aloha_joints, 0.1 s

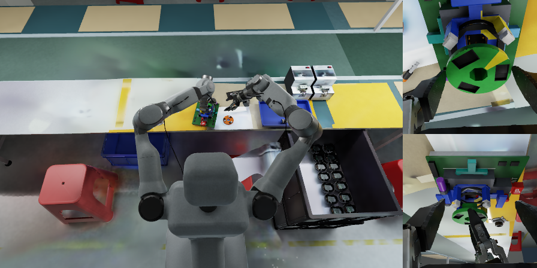R joints -123 -57 68 67 -99 10 55, 633 -139 151, 15 59 -79, -97 23 -1, 77. L joints 134 83 -93 -63 17 -42 50, 670 -26 122, 38 -7 -92, 22 97 1, 70. Camera -160 26 1257, 47 -1 -88, -2 -100 0
[2.332, 1.448, -1.628, -1.099, 0.290, -0.732, 0.878, 0.70, -2.138, -0.991, 1.184, 1.162, -1.720, 0.181, 0.967, 0.77]

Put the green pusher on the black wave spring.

[2.337, 1.446, -1.628, -1.089, 0.278, -0.748, 0.876, 0.54, -2.138, -0.991, 1.184, 1.162, -1.720, 0.181, 0.967, 0.76]
